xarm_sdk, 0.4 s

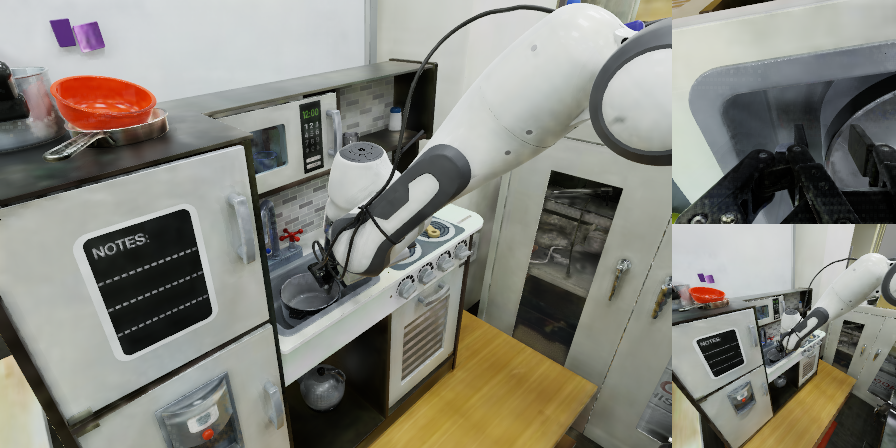R 775 7 -21, 30 -6 -95, 14 99 -1, 36. Camera 219 452 518, 68 -55 -48, -65 -76 -4
arm.set_servo_cartesian([774.7, 6.5, -20.9, -179.2, 17.9, 172.0])
arm.set_gripper_position(348)

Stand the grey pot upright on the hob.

arm.set_servo_cartesian([779.0, 4.7, -20.1, -179.8, 18.9, 172.9])
arm.set_gripper_position(345)
